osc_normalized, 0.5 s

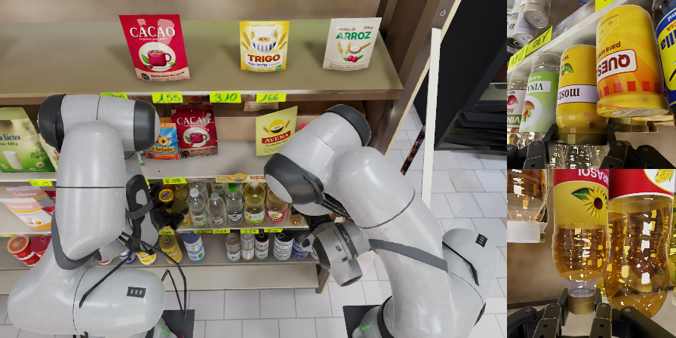R 473 -145 -119, 95 29 -8, -29 96 -1, 30. L 470 283 -226, 69 -53 -49, 61 79 1, 54. Camera -197 34 872, 61 -2 -80, -3 -100 0

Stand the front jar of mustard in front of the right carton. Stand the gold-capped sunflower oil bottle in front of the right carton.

[0.000, 0.000, 0.004, 0.000, 0.000, 0.000, 1.00, 0.000, 0.001, -0.003, 0.000, 0.000, 0.000, 0.68]
